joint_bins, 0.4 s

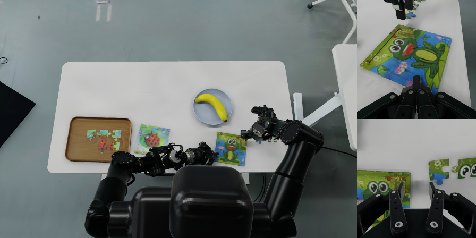R joints 89 -22 -60 67 -13 29 -11, 362 -308 41, 2 -2 -100, -8 -100 2, 48. L joints -43 -9 4 -56 -54 0 2, 286 -140 18, 21 -78 -59, -96 -27 0, 0. Camera 20 29 1296, 32 1 -95, 3 -100 0

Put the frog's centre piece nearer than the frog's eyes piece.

132 145 137 137 153 117 108 137 126 128 128 127 128 130 129 0
